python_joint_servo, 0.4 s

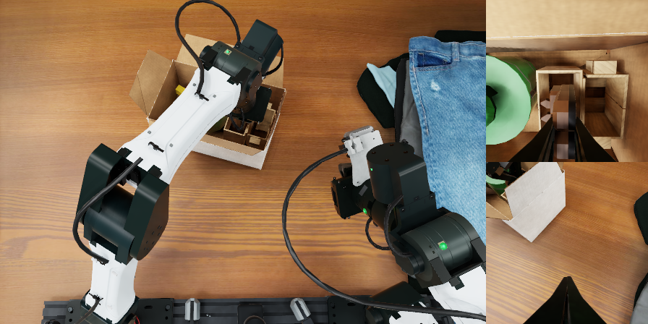R joints 24 50 47 -45 3 4, 241 -155 203, 64 21 -74, 32 -95 1, 0. L joints -33 121 105 -61 -3 -13, 396 12 119, 23 -8 -97, -32 -95 0, 16. Camera 29 35 866, 32 -3 -95, -1 -100 2
right.servo_j([0.419, 0.871, 0.814, -0.783, 0.049, 0.062])
right.gripper.move(0.000)
left.servo_j([-0.570, 2.104, 1.824, -1.061, -0.056, -0.234])
left.gripper.move(0.016)

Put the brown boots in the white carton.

left.servo_j([-0.590, 2.104, 1.782, -0.991, -0.066, -0.252])
left.gripper.move(0.011)
